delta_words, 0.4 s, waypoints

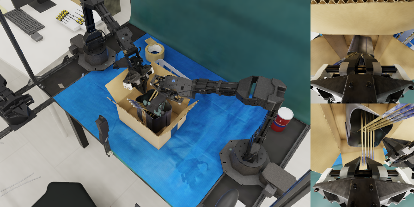R 50 882 745, 0 86 51, -83 -29 48, 14. L -57 931 793, 21 94 -25, 65 5 75, 0. Camera 1074, 0 79 61, 100 0 0

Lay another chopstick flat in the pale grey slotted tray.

R right 6 down 32 away 16 cw 1 open 1 L left 1 down 5 away 2 tipaway 1 tipleft 1
